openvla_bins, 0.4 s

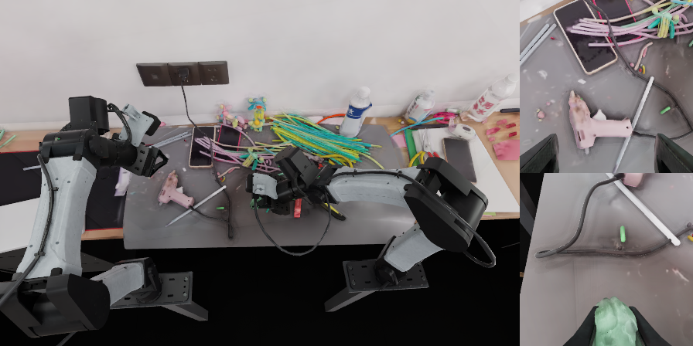R -7 81 841, -72 33 62, -2 -89 45, 19. L -260 -43 740, 32 -2 95, 88 38 -29, 61. Camera 861, -1 -49 -87

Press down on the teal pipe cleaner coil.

139 106 138 123 126 102 35 163 140 150 139 162 172 111
